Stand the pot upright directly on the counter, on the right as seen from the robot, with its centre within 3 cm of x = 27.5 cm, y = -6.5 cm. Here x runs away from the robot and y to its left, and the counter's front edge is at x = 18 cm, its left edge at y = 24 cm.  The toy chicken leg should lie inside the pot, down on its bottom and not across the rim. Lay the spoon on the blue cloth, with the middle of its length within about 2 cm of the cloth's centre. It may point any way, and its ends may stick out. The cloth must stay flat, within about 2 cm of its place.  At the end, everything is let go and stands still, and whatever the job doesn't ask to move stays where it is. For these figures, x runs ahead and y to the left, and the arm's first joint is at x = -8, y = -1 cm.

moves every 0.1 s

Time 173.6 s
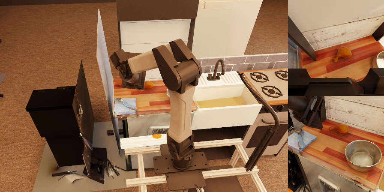C542 R489666448521567571597495476052

R510493514511528506500
R509493514512528506500
R509494513512527506500
R508494512512525506500
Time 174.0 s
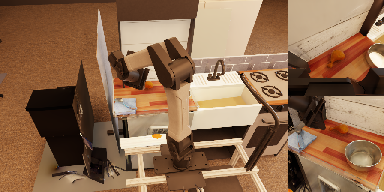C542 R492666450537563568588500452052

R506494510511521505500
R505494511511520505500
R506494511511520505500
R505495510510519505500
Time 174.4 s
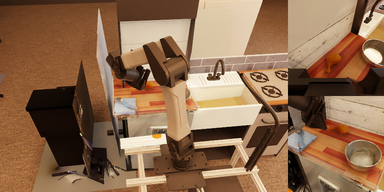C542 R494666452548561563577505437052

R503495508509513504500
R502495507507509504500
R502495505505505502500
R501496504504503502500
